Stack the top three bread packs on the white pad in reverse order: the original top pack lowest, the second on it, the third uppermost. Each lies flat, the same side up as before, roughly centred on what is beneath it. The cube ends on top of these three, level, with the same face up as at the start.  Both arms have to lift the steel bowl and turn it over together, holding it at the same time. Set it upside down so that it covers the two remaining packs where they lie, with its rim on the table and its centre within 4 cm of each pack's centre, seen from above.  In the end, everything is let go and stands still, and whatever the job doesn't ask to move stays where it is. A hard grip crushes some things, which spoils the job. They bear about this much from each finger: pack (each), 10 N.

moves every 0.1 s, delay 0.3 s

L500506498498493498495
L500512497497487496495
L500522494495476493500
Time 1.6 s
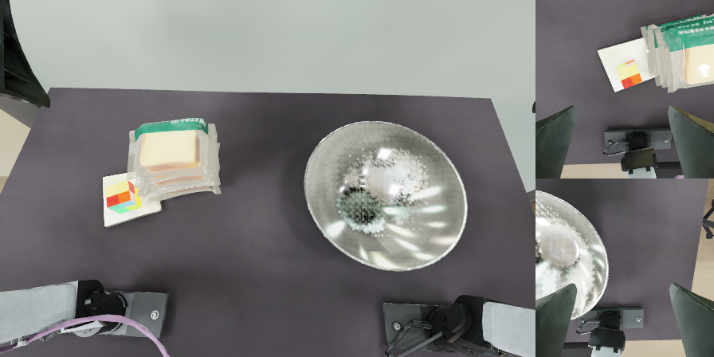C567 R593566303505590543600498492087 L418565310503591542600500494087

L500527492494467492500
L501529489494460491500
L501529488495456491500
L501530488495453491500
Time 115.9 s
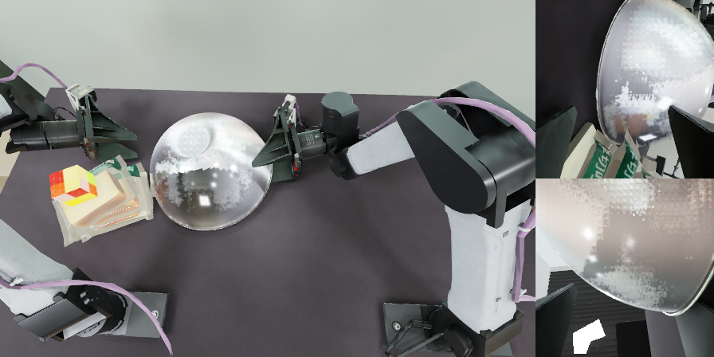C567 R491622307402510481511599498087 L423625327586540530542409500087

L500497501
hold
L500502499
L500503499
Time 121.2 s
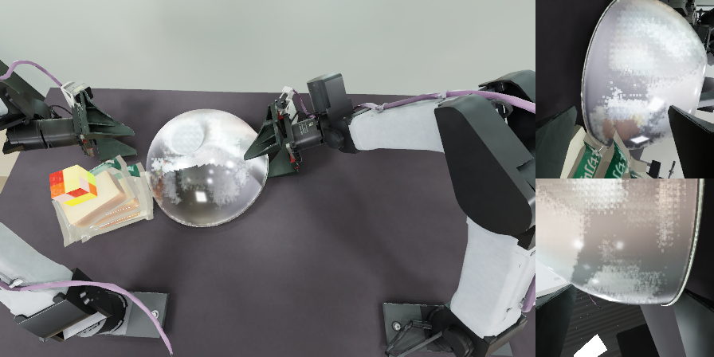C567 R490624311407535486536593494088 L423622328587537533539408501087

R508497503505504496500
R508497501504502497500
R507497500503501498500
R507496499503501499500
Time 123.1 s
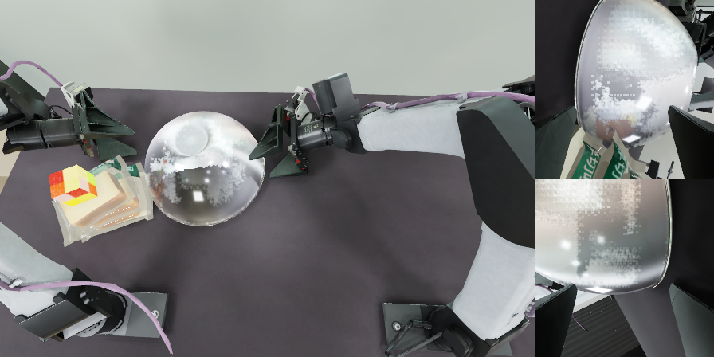C567 R495627313412548499548588493087 L423622328587538533539408503087

R517489497499504500500 L434494484467469509500
R508496497 L435501474464468509500
R503500497 L437507469463469508500
R501503497 L443512464463469508500
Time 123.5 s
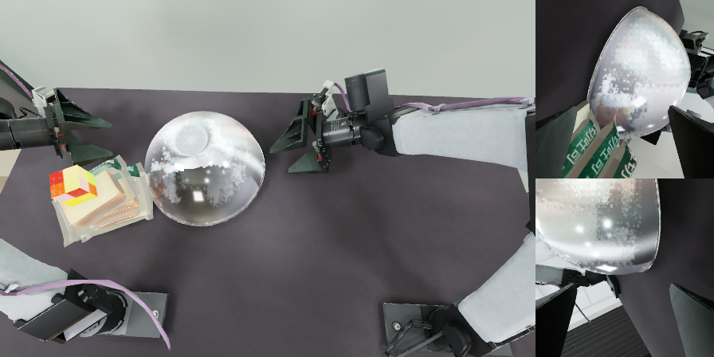C567 R505622314412547508546588490087 L408620327575551541541415532087

R500503497 L448514460463469509500
R500503497 L461517455462468508500
R500503498 L473520448461468505500
R500503498 L490526447461467503500
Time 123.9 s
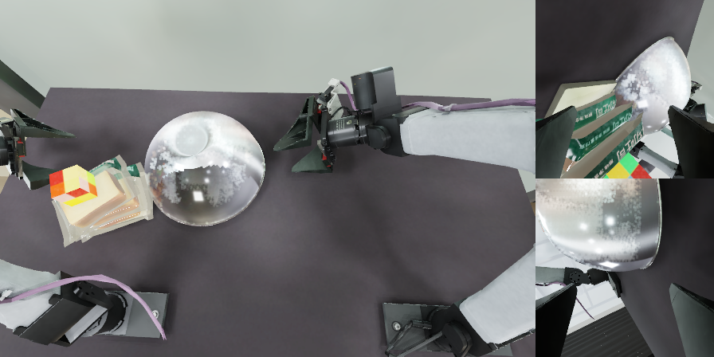C567 R507620314412547509546588489087 L389622317557571542530435570087

R500502499 L499529448462466503500
R500502499 L507527461465468503500
R500502499 L509524472468469503500
L510522484474474503500
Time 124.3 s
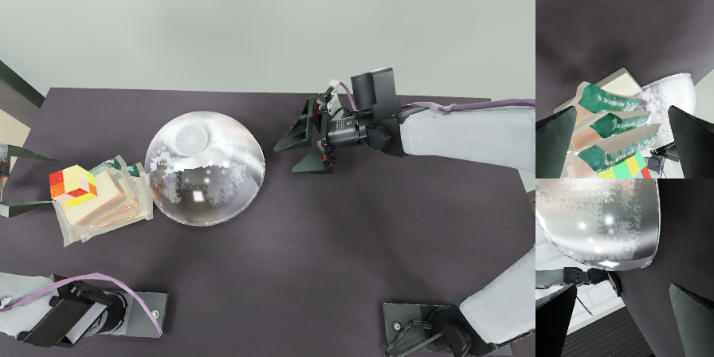C567 R507621314412547509546588489087 L382627302542586529507465593087

L514522491478478502500
L514519497485485502500
L514517499489490501500
R500502500 L507511498493493501500
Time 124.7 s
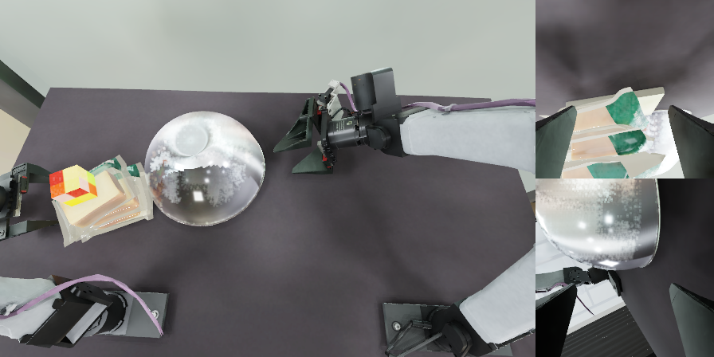C567 R507621314412547508546588488087 L386634294534593515482491598087

R500502500 L503507497494495501500
R500502500 L499504497495497501500
R500502500 L498504497496498501500
L498504497496499501500
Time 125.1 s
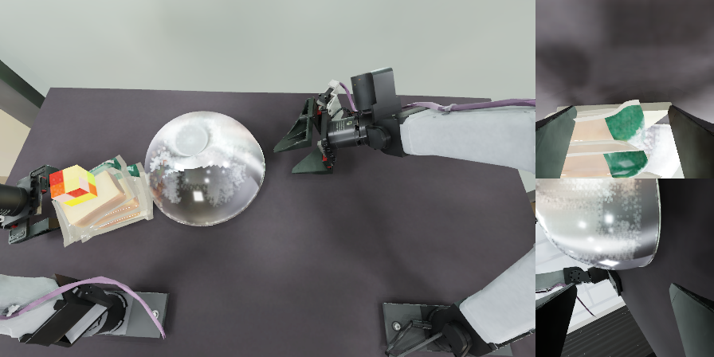C567 R507620314412547508546588489087 L391638294533594511474498596087

L498504497496499501500
L499503498497499501500
L499503498
L500502499
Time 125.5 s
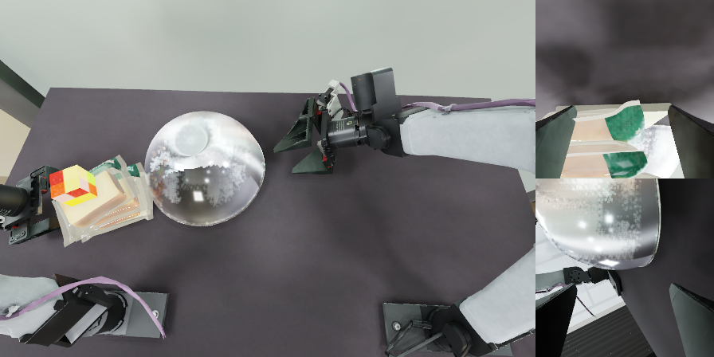C567 R507620314412547508546588489087 L391638294532594510472499596087

hold
hold
hold
hold
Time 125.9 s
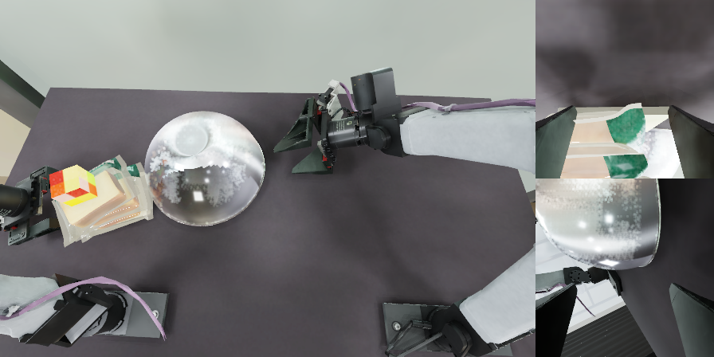C567 R507621314412547508546588489087 L390638294531595509471501596087

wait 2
L505503501
L509504502
L512504502
L512502501
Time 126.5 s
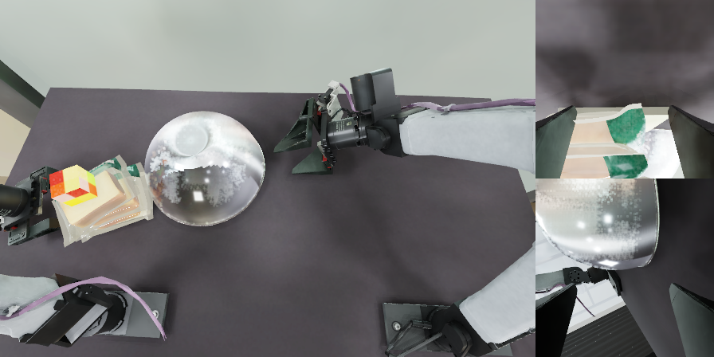C567 R507621314412547508546588488087 L390639294531595509471501596087

L507500501
L505498501
L503498500
L503498500
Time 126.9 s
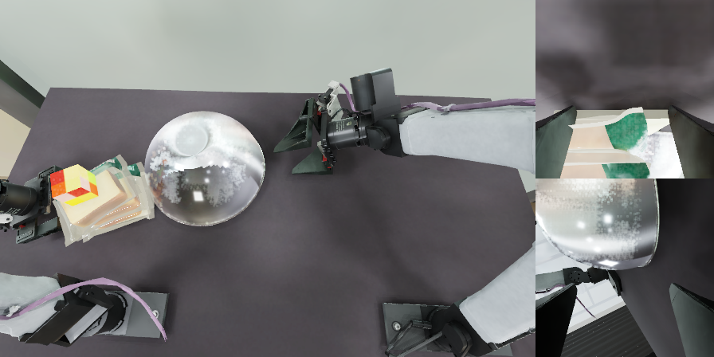C567 R507621314412547508546588488087 L393640294531595507472502596087

L503498500
L503498500
L503498500
L503498501
L502498501
L502499501
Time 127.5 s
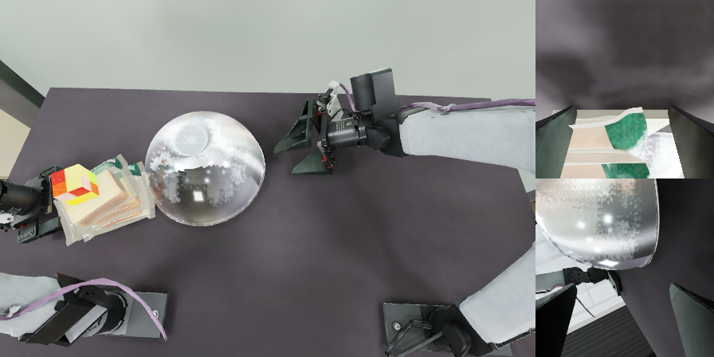C567 R507621314412547508546588488087 L393640295531595507472502596087

L501499501
L501499501
L501499501
L501499502
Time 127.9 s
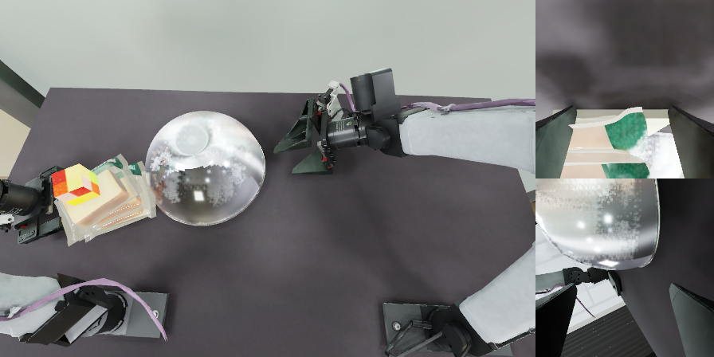C567 R507621314412547508546588488087 L394640294531595507471502596087

L501499502
L501499502
L501499501
hold
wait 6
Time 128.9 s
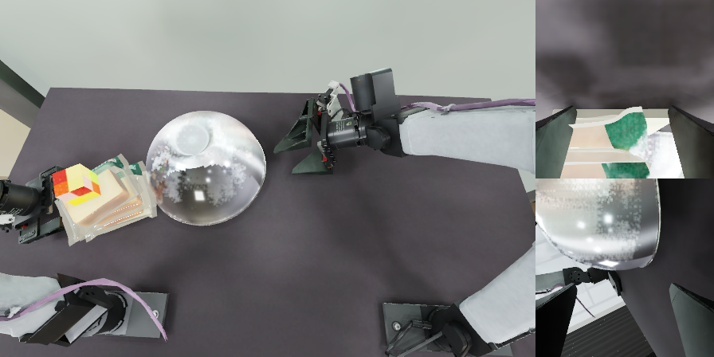C567 R507621314412547508546588488087 L394640294531595508471502596087

L500499501
L501500501
hold
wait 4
L489496496
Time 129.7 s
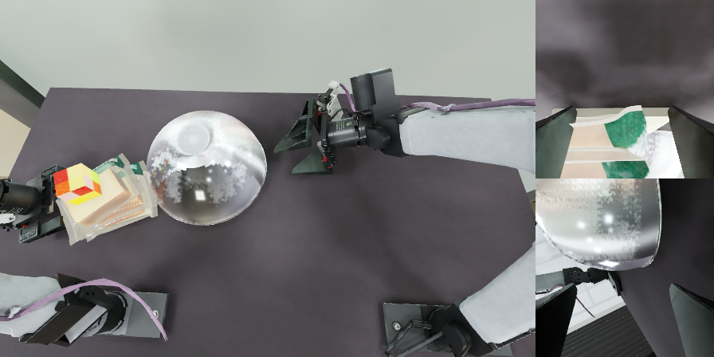C567 R507621314412547508546588488087 L394640295531595508472501596087

L478491493
L467481492
L457475492
L461479493500502504500
L468485492499502504500
L479495492497503503500
L484501493497502502500
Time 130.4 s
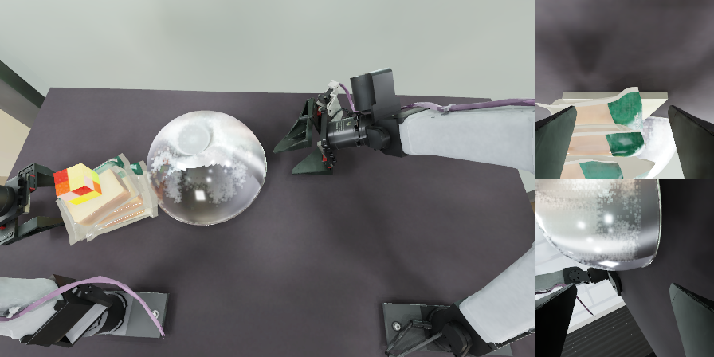C567 R507621314412547508546588488087 L388632293533594510470500595087

L486504494496502502500
L487505493496501502500
L487505494496500502500
L487505493496500502500
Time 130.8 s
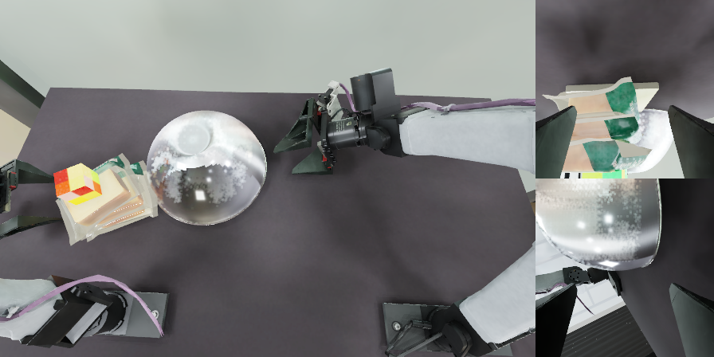C567 R507621314412547508546588488087 L384629293533594512471498596087

L490504494496500502500
L493503495497501502500
L496502497
L498501498
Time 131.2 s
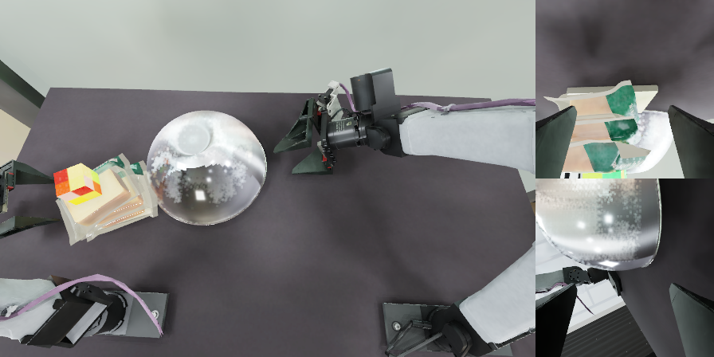C567 R507621314412547508546588488087 L383629292533594511471499596087

hold
hold
hold
hold
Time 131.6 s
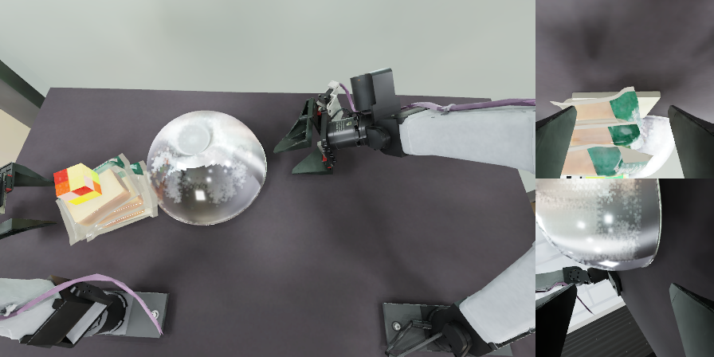C567 R507621314412547508546588488087 L381630291531595508472501596087

hold
hold
hold
hold
